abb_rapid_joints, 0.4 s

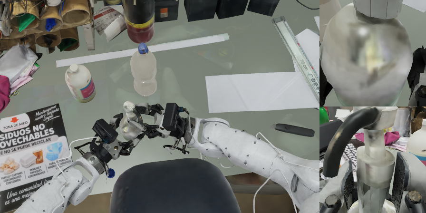R joints -30 -54 4 -77 -39 -22 -37, 477 27 193, 34 92 21, 94 -35 0, 37. L joints 50 -53 -18 -81 45 -4 23, 482 34 90, 64 -77 -6, -77 -64 0, 76. Camera 60 10 1230, 38 -6 -92, -14 -99 0
T_ROB_R: MoveAbsJ [-30.4,-53.8,3.5,-76.6,-39.0,-21.9,-37.4], vmax, fine, tool0;
T_ROB_R: g_MoveTo 36.9;
T_ROB_L: MoveAbsJ [50.1,-53.0,-17.8,-80.9,45.3,-3.5,23.4], vmax, fine, tool0;
T_ROB_L: g_MoveTo 75.7;

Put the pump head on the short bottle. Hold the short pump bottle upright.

T_ROB_R: MoveAbsJ [-31.4,-55.4,2.8,-73.4,-40.3,-22.4,-39.5], vmax, fine, tool0;
T_ROB_R: g_MoveTo 0.0;
T_ROB_L: MoveAbsJ [50.1,-53.0,-17.8,-80.8,45.3,-3.5,23.4], vmax, fine, tool0;
T_ROB_L: g_MoveTo 35.0;
